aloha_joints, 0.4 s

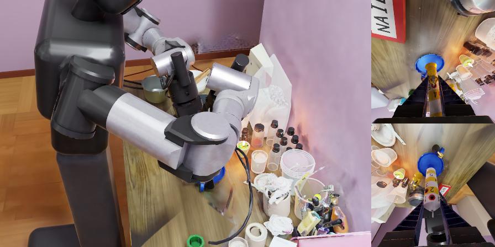R joints -75 -55 66 -109 -95 65 50, 307 -21 196, -10 36 -93, -96 -28 -1, 40. L joints -37 41 -53 -126 37 81 -89, 295 28 102, 23 -26 -94, 95 25 17, 26. Camera 104 -983 1110, 11 73 -67, 99 -14 0
[-0.652, 0.717, -0.922, -2.198, 0.653, 1.414, -1.556, 0.25, -1.310, -0.964, 1.161, -1.900, -1.661, 1.130, 0.874, 0.39]

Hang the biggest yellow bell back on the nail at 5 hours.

[-0.655, 0.702, -0.929, -2.178, 0.645, 1.408, -1.553, 0.14, -1.310, -0.964, 1.161, -1.900, -1.661, 1.130, 0.874, 0.28]
